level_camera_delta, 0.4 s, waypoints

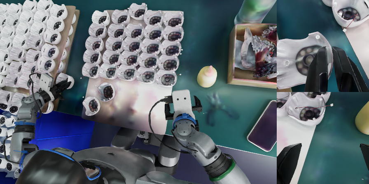R -18 629 81, -6 73 69, 100 0 8, 81. L -498 653 176, 43 65 62, 85 -7 -52, 8. Camera 709, -26 95 17, 96 27 0

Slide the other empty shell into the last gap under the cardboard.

R500500500500500500501 L485499501498499493492
